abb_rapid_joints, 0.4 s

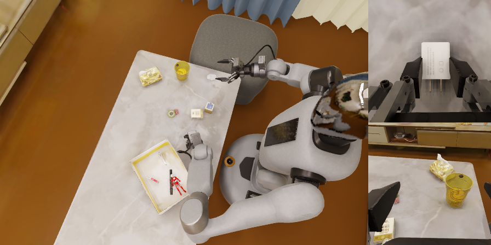R joints -112 66 58 125 32 -6 -16, 381 -352 264, 95 14 -28, 14 -99 -1, 98. L joints -11 -62 94 -97 -84 18 -20, 409 -16 17, 26 -41 -87, -85 -53 0, 32. Camera 361 324 1360, 8 -30 -95, -96 -29 1
T_ROB_R: MoveAbsJ [-112.4,65.9,57.8,124.9,31.7,-6.1,-15.6], vmax, fine, tool0;
T_ROB_R: g_MoveTo 98.4;
T_ROB_L: MoveAbsJ [-11.1,-61.7,93.9,-97.0,-83.7,18.2,-20.1], vmax, fine, tool0;
T_ROB_L: g_MoveTo 32.4;

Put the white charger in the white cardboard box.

T_ROB_L: MoveAbsJ [-20.1,-53.0,94.4,-105.8,-79.8,18.9,-12.8], vmax, fine, tool0;
T_ROB_L: g_MoveTo 0.0;
